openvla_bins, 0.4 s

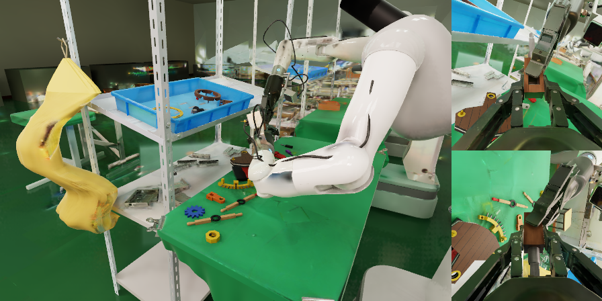R 148 -102 1075, -30 86 -41, -37 -50 -79, 28. L 147 -89 1063, 12 -39 91, 92 -29 -25, 28. Camera 551, 0 -94 -35

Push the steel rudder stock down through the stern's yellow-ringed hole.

128 128 128 128 128 128 40 129 128 128 128 128 128 111
